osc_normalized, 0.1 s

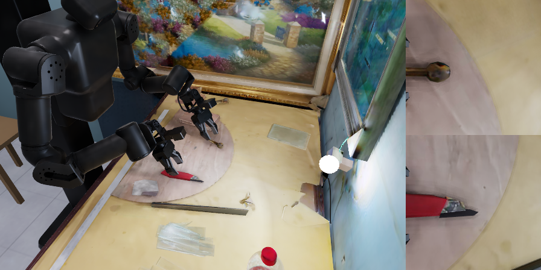R 340 -63 57, 50 3 -86, 6 -100 0, 58. L 418 186 51, 56 -21 -80, -45 -89 -8, 45. Camera 638 -755 834, -21 75 -63, 96 28 1

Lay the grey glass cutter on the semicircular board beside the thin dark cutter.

[-0.069, -0.001, 0.103, 0.004, -0.046, 0.003, -0.09, -0.038, 0.069, 0.077, -0.008, -0.012, 0.065, 0.14]
